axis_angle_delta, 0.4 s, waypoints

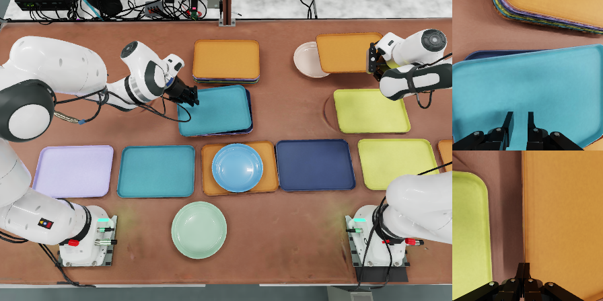R 615 -590 107, 41 -2 -91, 91 2 41, 3. L 480 147 80, 2 -46 -89, 1 -89 46, 21. Camera -102 10 1043, 36 1 -93, 0 -100 -1

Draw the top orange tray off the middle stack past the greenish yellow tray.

right position: -3.1 -12.8 0.1; rotation: 0.65 -0.76 0.07 2.3; gripper: 0.0
left position: -3.3 7.7 0.1; rotation: 0.22 0.15 0.96 6.4; gripper: 2.2
